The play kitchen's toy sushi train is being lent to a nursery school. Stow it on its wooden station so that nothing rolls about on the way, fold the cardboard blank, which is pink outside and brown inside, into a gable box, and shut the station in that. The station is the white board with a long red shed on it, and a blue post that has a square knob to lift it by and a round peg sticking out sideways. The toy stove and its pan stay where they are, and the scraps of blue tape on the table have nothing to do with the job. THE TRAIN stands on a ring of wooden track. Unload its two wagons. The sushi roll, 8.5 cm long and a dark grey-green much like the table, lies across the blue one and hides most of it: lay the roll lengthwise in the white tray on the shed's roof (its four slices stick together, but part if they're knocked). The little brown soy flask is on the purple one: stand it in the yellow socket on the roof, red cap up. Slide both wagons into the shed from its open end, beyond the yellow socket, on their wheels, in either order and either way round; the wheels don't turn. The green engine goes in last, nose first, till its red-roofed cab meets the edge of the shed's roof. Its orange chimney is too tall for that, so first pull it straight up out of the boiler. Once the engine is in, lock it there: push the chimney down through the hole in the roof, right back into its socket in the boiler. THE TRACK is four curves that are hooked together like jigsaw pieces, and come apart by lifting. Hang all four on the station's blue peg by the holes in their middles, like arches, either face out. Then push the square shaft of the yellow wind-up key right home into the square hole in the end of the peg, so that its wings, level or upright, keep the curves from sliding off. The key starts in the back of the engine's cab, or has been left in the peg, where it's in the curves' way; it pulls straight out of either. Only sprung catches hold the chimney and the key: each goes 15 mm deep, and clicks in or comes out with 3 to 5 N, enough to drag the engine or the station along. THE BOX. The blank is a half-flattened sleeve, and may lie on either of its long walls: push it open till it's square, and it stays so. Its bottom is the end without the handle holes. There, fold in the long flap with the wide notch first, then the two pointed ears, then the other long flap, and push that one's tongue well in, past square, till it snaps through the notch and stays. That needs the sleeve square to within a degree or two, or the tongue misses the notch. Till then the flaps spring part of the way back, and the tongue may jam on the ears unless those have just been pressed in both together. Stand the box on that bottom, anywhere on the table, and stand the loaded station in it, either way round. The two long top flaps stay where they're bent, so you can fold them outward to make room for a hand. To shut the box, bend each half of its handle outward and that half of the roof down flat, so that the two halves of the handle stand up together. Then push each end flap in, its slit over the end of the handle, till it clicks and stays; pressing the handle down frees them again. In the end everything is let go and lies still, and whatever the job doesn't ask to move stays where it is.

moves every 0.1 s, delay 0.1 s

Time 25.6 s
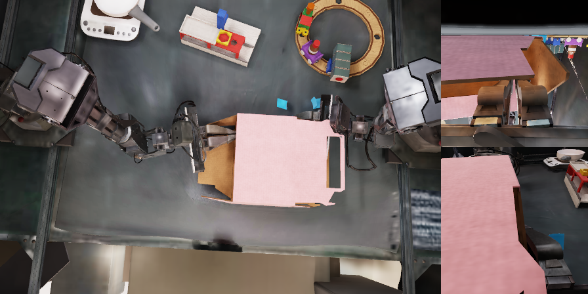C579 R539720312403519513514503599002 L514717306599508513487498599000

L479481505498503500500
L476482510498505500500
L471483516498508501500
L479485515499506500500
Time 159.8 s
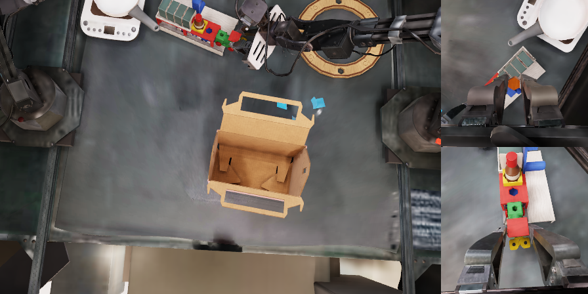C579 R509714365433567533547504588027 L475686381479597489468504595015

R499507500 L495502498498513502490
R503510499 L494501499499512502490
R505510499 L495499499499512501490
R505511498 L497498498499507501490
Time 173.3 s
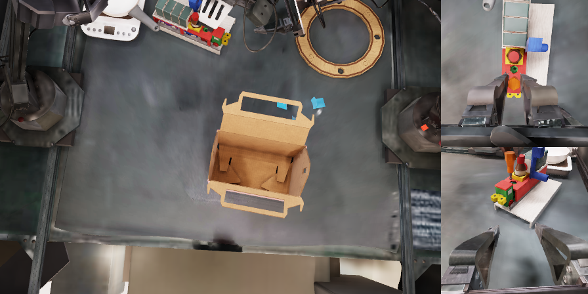C579 R522718379407531479479502598050 L494704373476597506538504592015

L498509500
L499507500
L499507499
L499506500
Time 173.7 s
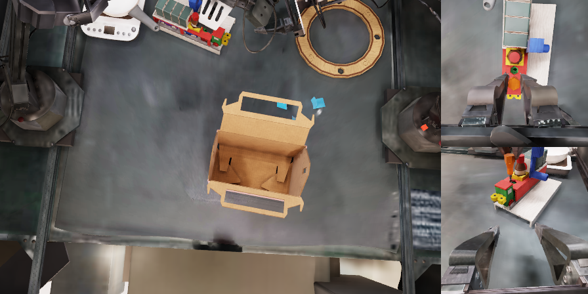C579 R523718379407531480479503598050 L494705373476597506537504593015

L499506500
L500505500
L500503499
hold
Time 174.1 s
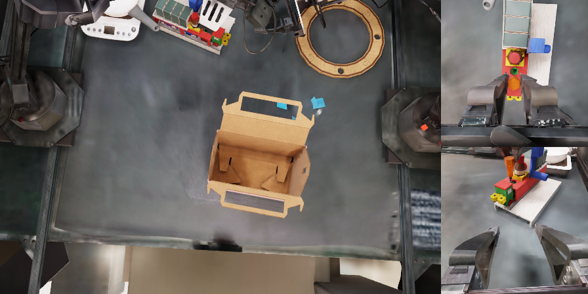C579 R523718379407531480479503598050 L494707373475597506537504593015

hold
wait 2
R501497499493496500500
R502494499485492500500
R501492503483488499500
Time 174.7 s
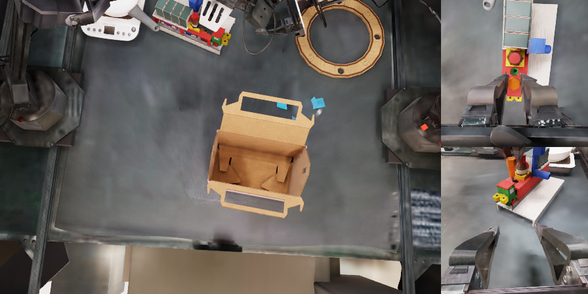C579 R523718378408530475477510597050 L494707373475597506537504593015

R500491506484486498500
R498492506485486495500
R497493505486485493500
R495493505488485490505
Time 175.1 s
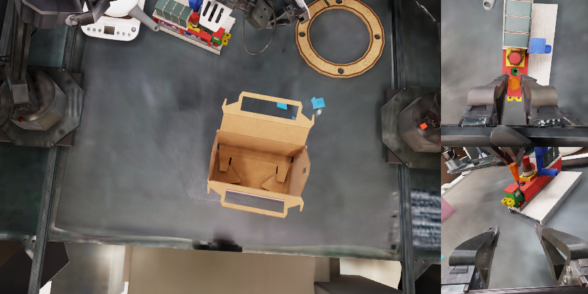C579 R524716379414525455464534587050 L494707373475597506537504593015

R494493505490486488505
R492494504492487486500
R491495502493487485500
R489495499495488484500
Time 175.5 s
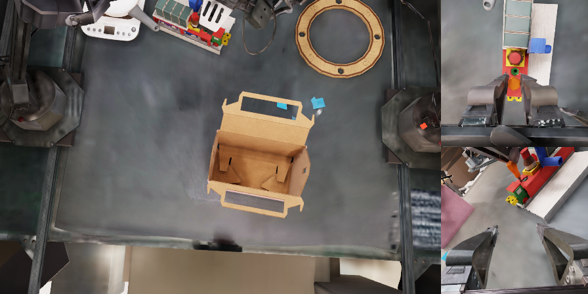C579 R523715382427529439461555573054 L494707373475597506537504593015

R488495498496489483500
R488494498498491482500
R488494499499492482500
R488494501501495486500
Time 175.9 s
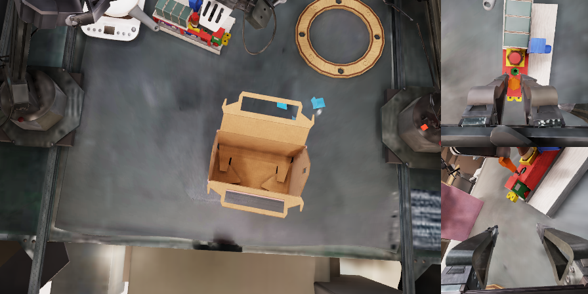C579 R521714382442539428470572563054 L494707373475597506537504593015

R488493502502497491500
R487493502502498493500
R488493503503498495500
R490493500503498498500
